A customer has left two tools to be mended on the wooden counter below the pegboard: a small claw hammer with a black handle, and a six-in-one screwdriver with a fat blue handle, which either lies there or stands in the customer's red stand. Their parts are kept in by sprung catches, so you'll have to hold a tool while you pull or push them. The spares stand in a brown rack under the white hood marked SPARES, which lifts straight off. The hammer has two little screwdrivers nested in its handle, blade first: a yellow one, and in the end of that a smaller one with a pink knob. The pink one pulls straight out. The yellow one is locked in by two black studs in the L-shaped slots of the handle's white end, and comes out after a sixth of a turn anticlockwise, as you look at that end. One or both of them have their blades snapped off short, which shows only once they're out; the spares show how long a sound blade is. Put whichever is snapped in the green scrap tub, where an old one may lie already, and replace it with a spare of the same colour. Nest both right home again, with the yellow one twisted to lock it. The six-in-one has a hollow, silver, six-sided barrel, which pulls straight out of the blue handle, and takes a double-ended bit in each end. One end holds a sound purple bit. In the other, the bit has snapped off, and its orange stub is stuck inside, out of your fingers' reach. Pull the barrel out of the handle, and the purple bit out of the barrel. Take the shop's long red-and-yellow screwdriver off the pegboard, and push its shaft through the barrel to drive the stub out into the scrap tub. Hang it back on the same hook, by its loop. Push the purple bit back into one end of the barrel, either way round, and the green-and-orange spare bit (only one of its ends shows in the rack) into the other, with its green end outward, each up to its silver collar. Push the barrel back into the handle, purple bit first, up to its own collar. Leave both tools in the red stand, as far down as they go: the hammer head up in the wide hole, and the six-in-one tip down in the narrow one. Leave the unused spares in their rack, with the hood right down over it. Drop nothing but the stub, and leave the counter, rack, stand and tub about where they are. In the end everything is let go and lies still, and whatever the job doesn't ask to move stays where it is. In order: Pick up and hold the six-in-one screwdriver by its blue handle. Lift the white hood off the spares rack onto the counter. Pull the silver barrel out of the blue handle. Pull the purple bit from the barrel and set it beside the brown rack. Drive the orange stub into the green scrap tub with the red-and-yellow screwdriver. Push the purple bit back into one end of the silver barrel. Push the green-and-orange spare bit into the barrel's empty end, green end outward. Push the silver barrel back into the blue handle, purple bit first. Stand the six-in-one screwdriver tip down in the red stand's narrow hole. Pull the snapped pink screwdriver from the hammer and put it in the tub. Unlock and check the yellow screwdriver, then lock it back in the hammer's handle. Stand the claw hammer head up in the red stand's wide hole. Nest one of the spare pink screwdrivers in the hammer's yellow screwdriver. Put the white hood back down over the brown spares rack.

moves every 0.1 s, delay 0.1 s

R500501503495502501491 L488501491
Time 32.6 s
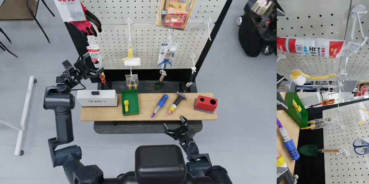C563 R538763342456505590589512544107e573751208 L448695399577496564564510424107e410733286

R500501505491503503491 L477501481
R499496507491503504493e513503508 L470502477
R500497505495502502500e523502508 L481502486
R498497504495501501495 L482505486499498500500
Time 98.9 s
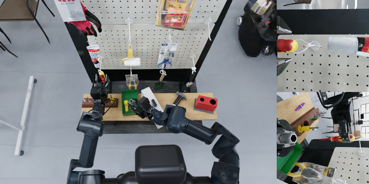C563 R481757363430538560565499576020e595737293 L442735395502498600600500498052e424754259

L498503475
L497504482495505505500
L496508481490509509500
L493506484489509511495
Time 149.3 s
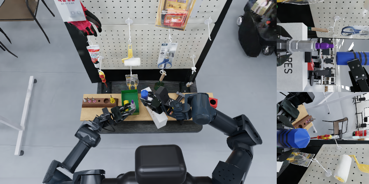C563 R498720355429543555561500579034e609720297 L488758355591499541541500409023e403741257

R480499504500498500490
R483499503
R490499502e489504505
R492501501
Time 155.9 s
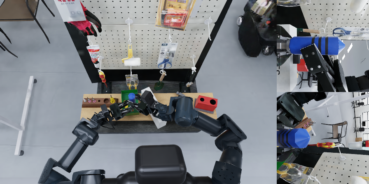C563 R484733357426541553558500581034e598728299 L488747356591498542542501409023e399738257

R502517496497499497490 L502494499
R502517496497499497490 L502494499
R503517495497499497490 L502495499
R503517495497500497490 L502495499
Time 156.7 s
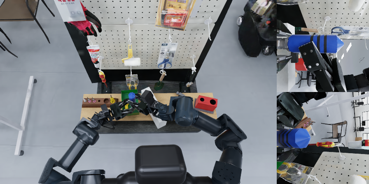C563 R484732357426540554559499581034e598728299 L489746356591497541541501409039e399738257

R506490499 L471513491498499503500
R509473499 L477519490496499503500
R511460503 L479518490496499503500
R506474502 L486517494496499503500
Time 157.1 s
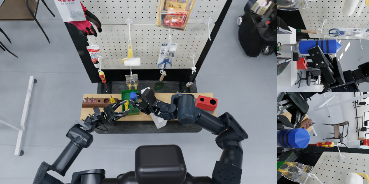C563 R486727356426543552558501581034e599725301 L479744352591496541541502409050e395734253

R513479502502503500490 L493517497496500503500
R522478498500505500490 L497516499496500503500
R526472501501507501490 L496516500496499503500
R530481501501509500490e511500493 L497515500497499502500
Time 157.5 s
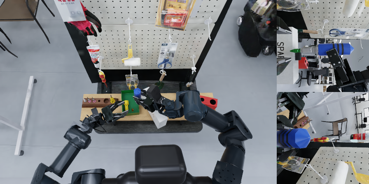C563 R493718357429543557563500578034e602721301 L478745351591496541541502409050e393732251

R534491499501511500490e514504487 L497515499497499502500
R534496499500512501490 L497516499496499503500
R534496498500512500490 L497517499496500503500
R535495498500512500490 L497516500497500503500
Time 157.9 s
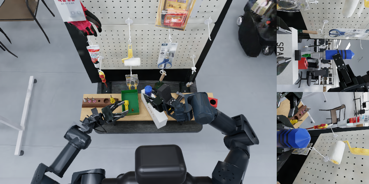C563 R506714357440542568575500566034e608721297 L478744351591496541541502409050e393732251

R534496499500512500490 L496516500497499503500
R534498499500512500490 L497515500496499502500
R534498498500512501490 L497516499496499502500
R533498498500511501490 L497516499496499503500
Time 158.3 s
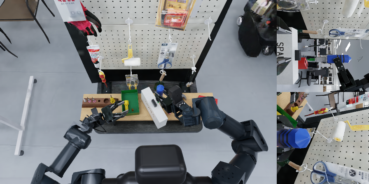C563 R521713358454542578586500551034e616721290 L477744351591496541541502409050e393732251

R534500498500511500490 L497516499497499503500
R536501498500513500490 L497516499497500503500
R533502498500512500490 L497516500496500503500
R532503498499511500490 L497516500496499503500
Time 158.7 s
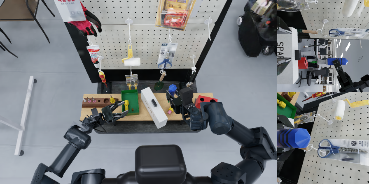C563 R536713358468542585594500535034e623719282 L478744351591496541541502409050e393732251

R535504499499512500490 L497516500497499502500
R534504499500512500490 L497516499497499502500
R534505498500512500490 L496517499496499503500
R535505498500512500490 L497517499496500503500
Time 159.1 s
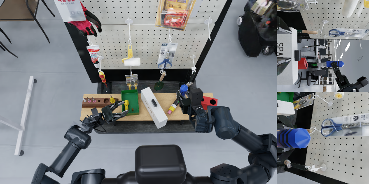C563 R550714358484543589598501517034e628717274 L478744351591496541541502409050e394732251

R534504499500512499490 L497516499496500503500
R533506499499512499490 L497516500496499503500
R534508500499513500490 L497515500497499502500
R531509500500512500490 L497515499497499502500
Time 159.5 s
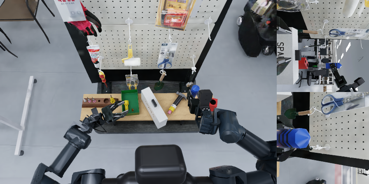C563 R565716358501543590600501499034e633714267 L478744351591496541541502409050e393732251

R529514500500512500490 L497517499496499503500
R528519501499512500490 L497517499496500503500
R525520502499511500490 L496516499496500503500
R515512501499506500490 L496516500496499503500
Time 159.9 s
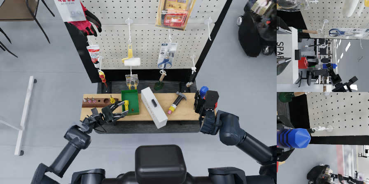C563 R577722359517543589598501481034e634714261 L478744351591496541541502409050e393732251

R510511501499505500490e502498497 L496516500497499503500
R512511502500506500490e501499498 L497516500497499502500
R510513502499505500490 L497516500496499502500
R509511501499504500490 L497516499496500503500
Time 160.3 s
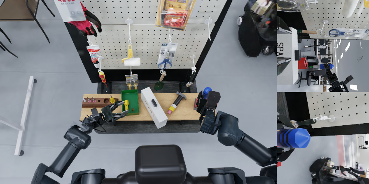C563 R582726360524543587596501473034e634715260 L477744351591496541541502409050e393732251

R507508501500503500490 L497516499496500503500
R506507500500503500490 L497515500497499503500
R505507500499503500490 L497515500497499503500
R505507501499503500490 L497515499497500503500
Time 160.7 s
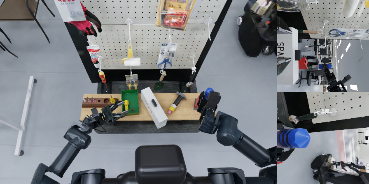C563 R585729360528543586595501468034e634716259 L477745351591496541541502409050e393732251

R505505501 L497515499497500502500
R504504501500502500490 L497515500497499502500
R503503500 L497516500496499503500
L497516500496499503500
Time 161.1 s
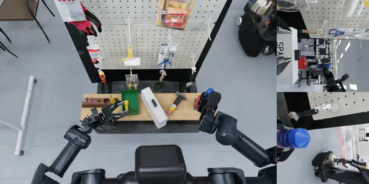C563 R587731361531544584594501465034e633718259 L478744351591496541541502409050e394732251

L497516500497499503500
L497516500497499503500
L496516499496499502500
L496516499496500502500
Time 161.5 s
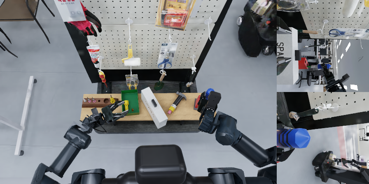C563 R587731361532544584593501464034e633718259 L478744351591496541541502409050e393732251

L497516499496500503500
L497515500497499503500
L497515500497499503500
L497515500497499502500
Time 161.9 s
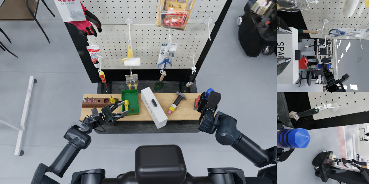C563 R587731361532544584593501464034e633718259 L478745351591496541541502409050e393732251

L497515500496499502500
L497516500496499503500
L497516500496499503500
L497516499497500503500
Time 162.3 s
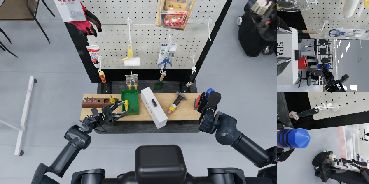C563 R587731361532544584593501464034e633718259 L478744351591496541541502409050e394732251

L496516499497500503500
L496516500497499503500
L497515500497499503500
L497516500496499502500
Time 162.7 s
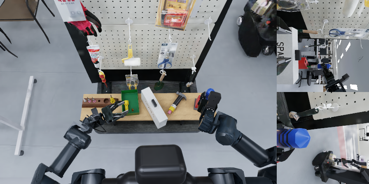C563 R587731361532544584593501464034e633718259 L478744351591496541541502409050e393732251

L497516500496499502500
L497516500496499503500
L496516499496499503500
L496515499497500503500
L497516499497500502500
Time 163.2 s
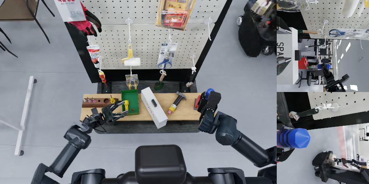C563 R587731361532544584593501465034e633718259 L478744351591496541541502409050e393732251

L497516500497499502500
L497516500496499503500
L497516500496499503500
L497516499497500503500
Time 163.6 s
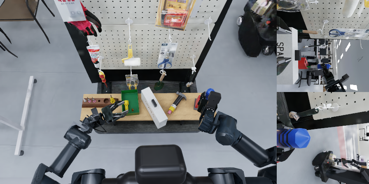C563 R587731361532544584593501465034e633718259 L478744351591496541541502409050e394732251

L497516499497500503500
L497516500496499503500
L497516500496499502500
L497515499497499502500
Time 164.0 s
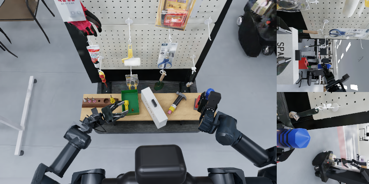C563 R587731361532544584593501465034e633718259 L478745351591496541541502409050e394732251

L497516499497499503500
L497517500496499503500
L497516499496500503500
L497515499496500502500
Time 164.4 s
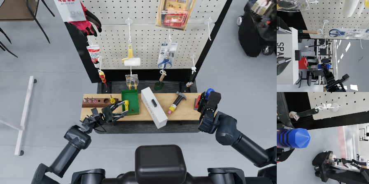C563 R587731361532544584593501465034e633718259 L478745351591496541541502409050e394732251

L497515500496499502500
L496516500497499503500
L497516500497499503500
L497516500496499503500
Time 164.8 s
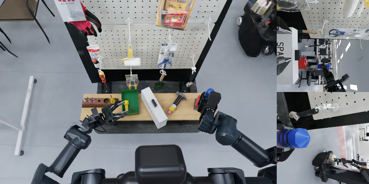C563 R587731361532544584593501465034e633718259 L478744351591496541541502409050e394732251

R504500509502500499490 L497516500496500503500
R507500519503500498490 L497515499497500502500
R509503522502500498490 L496515500497499502500
R509502522503500498490 L497516500496499503500
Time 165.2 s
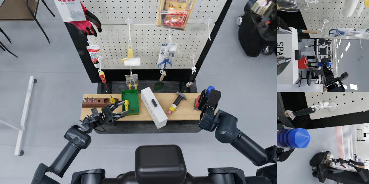C563 R589731365532541586594500465034e632719260 L478744351591496541541502409050e394732251

R506510513 L497517500496499503500
R502517504 L497516499497499503500
R500519500 L496515499497499502500
R500512499 L497516499496500502500
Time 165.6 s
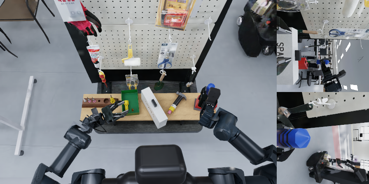C563 R590735370533538587594499465034e631721261 L478744351591496541541502409050e394732251

R500510499 L497516499496500503500
R500510500 L497516500496499503500
R500512500 L497515500497499503500
R500511500 L497516500497499502500
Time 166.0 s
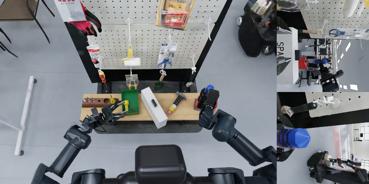C563 R590738370533538587594499465034e630723260 L478744351591496541541502409050e394732251

R500510500e495509498 L497516500496499502500
R500510499e495509497 L497517499496500503500
R501508499 L497516499496500503500
R501505500 L496515500497499503500
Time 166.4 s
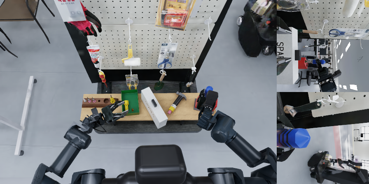C563 R590741370532538587594499465034e629725259 L478745351591496541541502409050e394733251

R500502501 L496515500497499503500
L497515499497499503500
L497516499496500503500
L497516499496500502500
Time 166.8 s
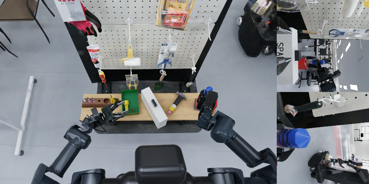C563 R590742370533538586594499465034e629726258 L478744351591496541541502409050e394732251

L497516500496499502500
L497516500497499503500
L497516499497499503500
L497516499496499503500
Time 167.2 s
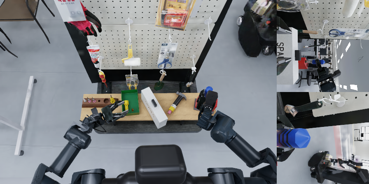C563 R590742370533538586594499465034e629726258 L477744351591496541541502409050e394732251

L497516499496500502500
L497516499496500502500
L497516500497499503500
L497515500497499503500
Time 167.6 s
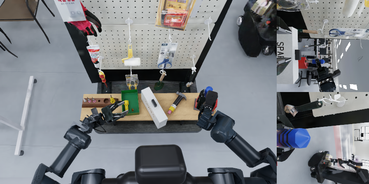C563 R590742370533538586594499465034e629726258 L478745351591496541541502409050e394733251

L497515500496499502500
L497515500496499502500
L497516499497499503500
L497516499497500503500
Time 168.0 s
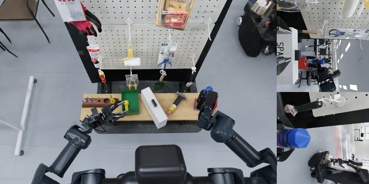C563 R590742370533538586594499465034e629726258 L477744351591496541541502409050e394733251

L497516499496500503500
L497516500496499503500
L497515500497499502500
L497515500497499502500
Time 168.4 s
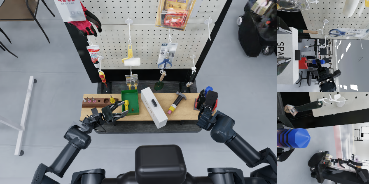C563 R590742370533538586594499465034e629726258 L478744351591496541541502409050e394732251

L497516500496499503500
L497517499496499503500
L497516499497500503500
L496516499497500503500
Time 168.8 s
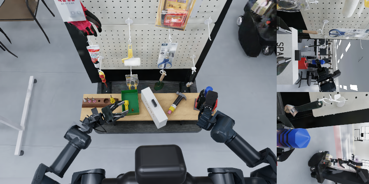C563 R590742370533538586594499465034e629726258 L478744351591496541541502409050e394733251

R500503499 L496516500496499503500
R500506499 L497516500496499502500
R500507499 L497515500497499502500
R500507499 L497516499497499502500
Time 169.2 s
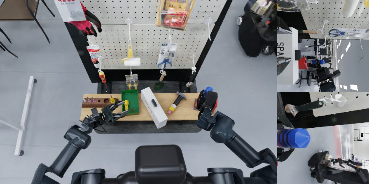C563 R590743370533538586594499465034e629726258 L478744351591496541541502409050e394733251

R500507499 L497517499496500503500
R499507499 L497517500496500503500
R499507500 L496516500496499503500
R500508500 L496516500496499503500
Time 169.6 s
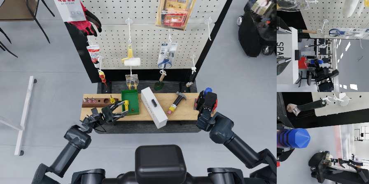C563 R590746370533538586594499465034e628727257 L478744351591496541541502409050e394733251

R500507499 L497516499496499503500
R500507499 L497516499496499502500
R500508500 L497516499497500502500
R500507499e495507498 L497516499497500503500
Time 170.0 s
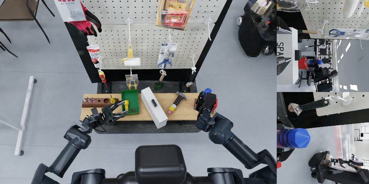C563 R590748370533538586594499465034e628728257 L478744351591496541541502409050e394732251

R500507499e495507498 L497516500496499503500
R500507499 L497515500496499503500
R500506499 L497515500497499502500
R500507499 L497516500497499502500
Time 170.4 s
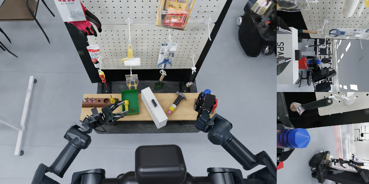C563 R590751370533538586594499465034e627730256 L478744351591496541541502409050e394733251

R500508500 L497517500496499503500
R500507499 L497517499496500503500
R500507499 L497516499496500503500
R500508499 L496515500497499503500
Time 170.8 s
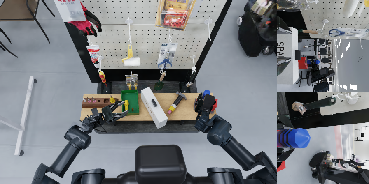C563 R590753370533538586594499465034e626730255 L478745351591496541541502409050e394733251

R500508499 L496515500497499503500
R499507498499501500490 L497515499497499502500
R499508498498501500490 L497516499496499502500
R499507498 L497517499496500503500
